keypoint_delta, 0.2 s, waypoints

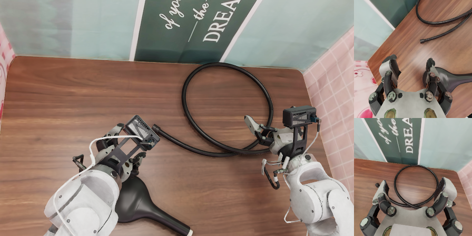R 402 656 344, -25 25 94, 97 -1 26, 120. L 64 710 250, 34 58 74, 77 28 -57, 71. Camera 871, 23 89 41, 97 -25 0

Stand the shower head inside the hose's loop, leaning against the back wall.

L536511502495517478518514489
